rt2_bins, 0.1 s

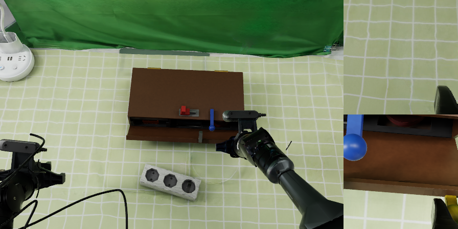R 368 -149 71, 31 2 -95, 11 -99 1, 17. L 246 332 172, 56 0 -83, 1 -100 1, 23. Camera 11 9 1027, 42 3 -91, 7 -100 0

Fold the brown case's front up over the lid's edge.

0 137 128 132 129 122 129 222 128 128 128 128 128 128 196
